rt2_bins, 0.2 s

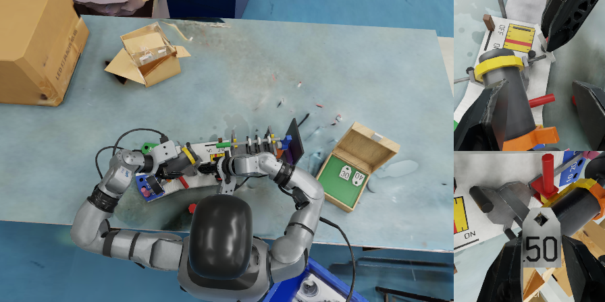R 262 83 130, 15 69 -71, -40 70 60, 31. L 248 158 175, 27 -65 -71, -91 -41 3, 53. Camera -30 9 983, 38 1 -92, 8 -100 2

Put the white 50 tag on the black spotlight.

0 128 128 128 128 128 128 255 128 128 128 128 128 129 92
